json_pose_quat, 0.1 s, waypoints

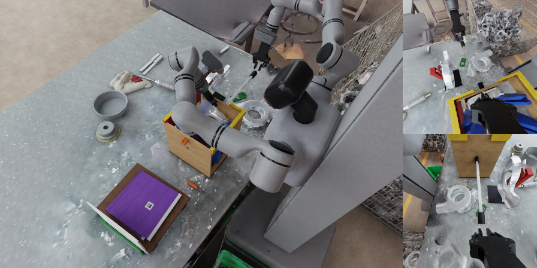R 311 -409 160, 2 27 -96, 100 -5 1, 20. L 344 -43 229, -14 -39 -91, -92 38 -2, 6. Camera -27 595 1090, 31 -46 -83, -83 -56 0
{"right": {"position": [0.311, -0.409, 0.160], "rotation": [0.092, -0.715, -0.685, -0.104], "gripper": 0.020}, "left": {"position": [0.344, -0.043, 0.229], "rotation": [0.169, 0.542, -0.814, 0.125], "gripper": 0.006}}

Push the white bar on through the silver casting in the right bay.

{"right": {"position": [0.308, -0.409, 0.150], "rotation": [0.091, -0.714, -0.687, -0.098], "gripper": 0.022}, "left": {"position": [0.344, -0.043, 0.230], "rotation": [0.169, 0.542, -0.814, 0.124], "gripper": 0.000}}
